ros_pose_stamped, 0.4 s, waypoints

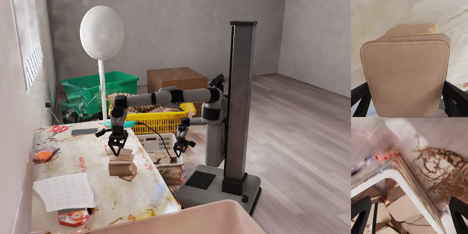R 343 -174 -240, -2 4 -100, 1 100 4, 89. L 344 603 127, -1 1 -100, 29 -96 -1, 81. Base. Camera -535 1877 859, 39 -86 -34, -91 -41 0
right_pose: {position: {x: 0.3430, y: -0.1738, z: -0.2402}, orientation: {x: -0.003, y: -1.000, z: -0.018, w: 0.009}}
right_gripper: {position: 0.0893}
left_pose: {position: {x: 0.3436, y: 0.6031, z: 0.1269}, orientation: {x: -0.989, y: -0.149, z: 0.002, w: 0.004}}
left_gripper: {position: 0.0814}
base: {forward: 0.0000, left: 0.0000, turn_left: 0.000}

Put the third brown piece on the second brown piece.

right_pose: {position: {x: 0.3432, y: -0.1738, z: -0.2400}, orientation: {x: -0.003, y: -1.000, z: -0.019, w: 0.009}}
right_gripper: {position: 0.0892}
left_pose: {position: {x: 0.4132, y: 0.4908, z: 0.1309}, orientation: {x: -0.996, y: 0.087, z: 0.003, w: 0.002}}
left_gripper: {position: 0.0763}
base: {forward: 0.0000, left: 0.0000, turn_left: 0.001}
